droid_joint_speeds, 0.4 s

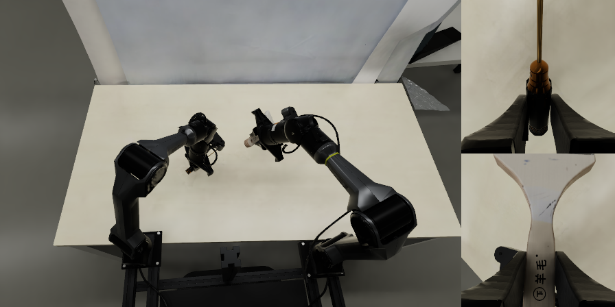R joints 25 86 -66 16 44 75, 315 -64 226, 37 39 -84, -70 -48 -53, 23. L joints -34 114 -74 7 66 15, 286 140 59, -10 19 -98, -76 -65 -5, 19. Camera -119 13 953, 46 0 -89, 4 -100 2

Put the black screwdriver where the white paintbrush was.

[-0.24, -0.16, 0.14, 0.50, 0.00, -0.29, 1.00, -0.15, 0.15, -0.25, 0.20, 0.01, 0.48, 1.00]
